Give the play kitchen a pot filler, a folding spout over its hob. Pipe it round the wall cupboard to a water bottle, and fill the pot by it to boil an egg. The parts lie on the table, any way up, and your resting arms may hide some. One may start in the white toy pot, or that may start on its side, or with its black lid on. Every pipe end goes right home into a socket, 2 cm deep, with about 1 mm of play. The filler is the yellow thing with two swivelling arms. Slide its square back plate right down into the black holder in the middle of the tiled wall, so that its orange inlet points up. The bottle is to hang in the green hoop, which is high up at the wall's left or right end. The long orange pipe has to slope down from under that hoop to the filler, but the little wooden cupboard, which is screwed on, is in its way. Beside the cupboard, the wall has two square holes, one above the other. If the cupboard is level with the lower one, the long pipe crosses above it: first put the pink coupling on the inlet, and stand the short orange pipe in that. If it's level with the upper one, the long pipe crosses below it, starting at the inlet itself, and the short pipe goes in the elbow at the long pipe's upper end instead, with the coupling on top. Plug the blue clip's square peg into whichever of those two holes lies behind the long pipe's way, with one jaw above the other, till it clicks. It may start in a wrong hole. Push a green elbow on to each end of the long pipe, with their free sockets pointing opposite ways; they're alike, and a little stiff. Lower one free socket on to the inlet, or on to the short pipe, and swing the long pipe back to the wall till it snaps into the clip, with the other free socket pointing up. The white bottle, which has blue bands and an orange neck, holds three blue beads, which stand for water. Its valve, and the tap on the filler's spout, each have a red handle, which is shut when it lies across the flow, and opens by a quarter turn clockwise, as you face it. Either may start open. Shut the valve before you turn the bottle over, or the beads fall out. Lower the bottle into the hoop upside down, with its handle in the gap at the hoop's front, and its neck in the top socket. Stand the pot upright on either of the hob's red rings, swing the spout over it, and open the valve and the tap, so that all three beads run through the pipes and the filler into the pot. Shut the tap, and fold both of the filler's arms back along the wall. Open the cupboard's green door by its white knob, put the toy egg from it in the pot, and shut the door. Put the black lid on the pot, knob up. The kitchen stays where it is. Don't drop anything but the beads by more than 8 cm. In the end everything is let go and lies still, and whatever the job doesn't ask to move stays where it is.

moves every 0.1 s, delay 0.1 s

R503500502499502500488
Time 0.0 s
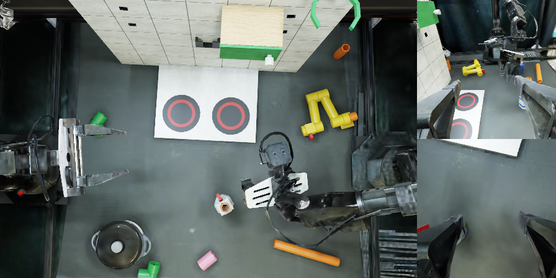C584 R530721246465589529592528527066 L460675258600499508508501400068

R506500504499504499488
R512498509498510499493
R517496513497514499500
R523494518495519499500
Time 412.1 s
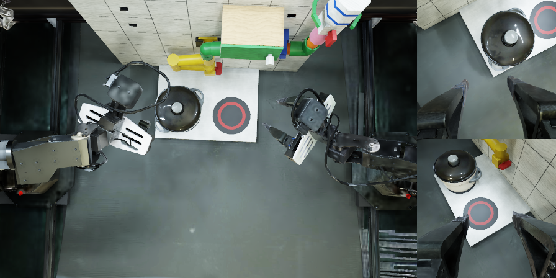C584 R535694283427555540549501587053 L459698280521590539590498456050

R502518499498500495500 L500502498
R503518499498501495500 L500501498
R502518499498501495500 L500502498
R502517499498501495500 L500502499
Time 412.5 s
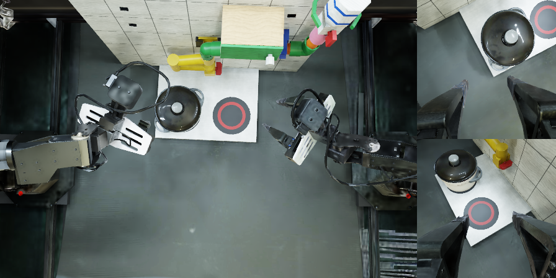C584 R535694283427555540549501587053 L459698279521590539590498456050

R502517499499500495500
R501517499498500496500
R502517499498500496500 L500501498
R502517499498500495500 L500502499
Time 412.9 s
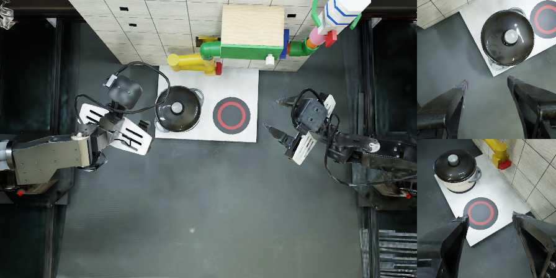C584 R535694283427555540549501587053 L459698279521590539590498456050

R502518499498501495500 L500502499
R502517500499501495500 L500502499
R502517500499501495500 L500502499
R502518499498500495500 L500502499
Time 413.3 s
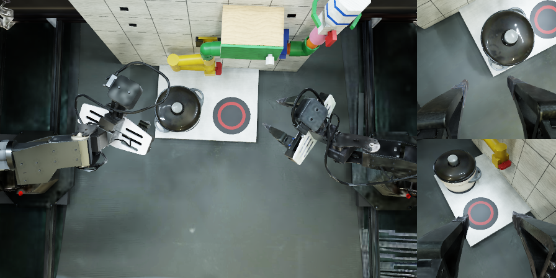C584 R535694283427555541549501587053 L460698279521590539590498457050

R501517498498500495500 L500502499
R502517499498500495500
R502517500499500495500
R501516499499500496500
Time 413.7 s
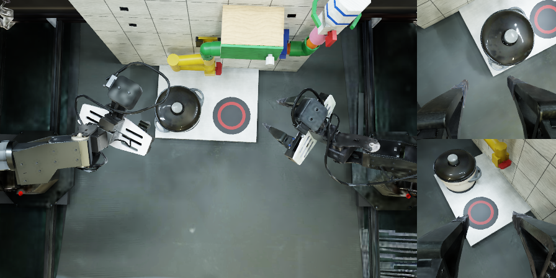C584 R535694283427555540549501587053 L460699279521590539590498457050

R502516499499500496500
R502517499498500495500
R502518499498500495500
R502517499498500495500
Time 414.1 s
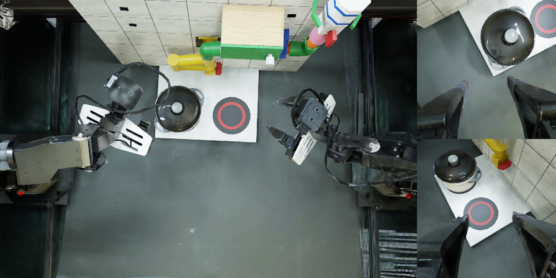C584 R535694283427555540549501587053 L459699279521590539590498457050

R502517499498500495500
R502517499498501495500
R502517500499501496500
R502517500499501496500
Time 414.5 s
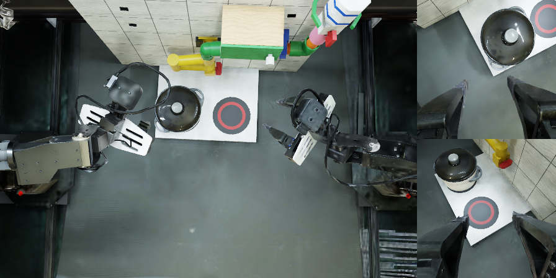C584 R535694283427555541549501587053 L459699279521590539590498457050

R502518499499500495500
R502518498498500495500
R502519498498500494500
R502519498498500494500
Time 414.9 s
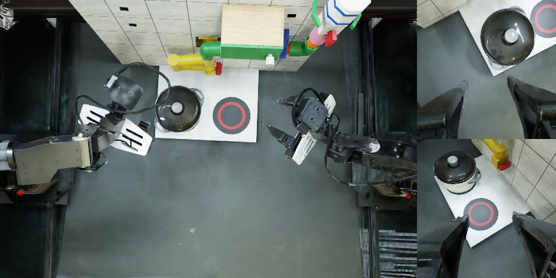C584 R535694283427555541550501587053 L459699279521590539590498457050

R502518499499500495500
R502517499499500495500
R502517499498500495500
R502518498498500495500
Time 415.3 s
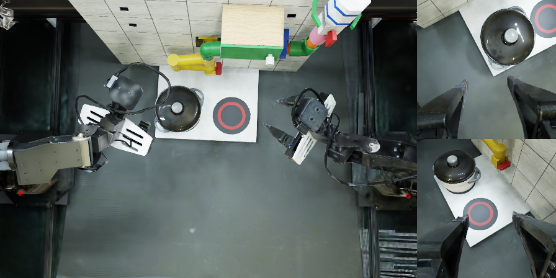C584 R535694283427555541549501587053 L460699279521590539590498456050

R502518499498500495500
R502517499499500495500
R502518499498500495500
R502517500499500495500
R502518499499500495500
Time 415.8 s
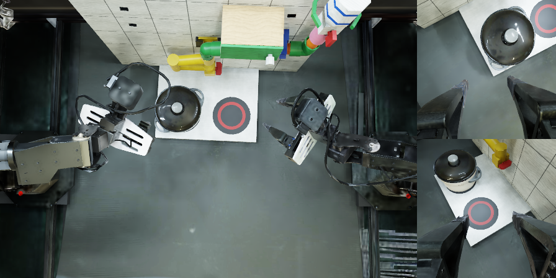C584 R535694283427555540549501587053 L460699279521590539590498456050

R502517499499500495500
R502517499498500495500
R502518499498500495500
R503518499498501495500
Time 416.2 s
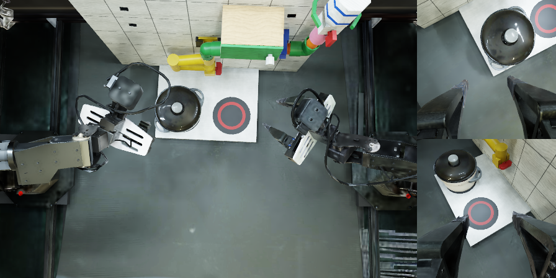C584 R535694283427555540549501587053 L460699279521590539590498456050

R502517499498501495500
R502517500498501496500
R502517499498500496500
R502517499499500495500
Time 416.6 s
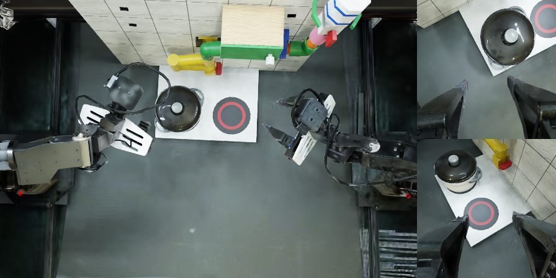C584 R535694283427555540549501587053 L460699279521590539590498456050

done
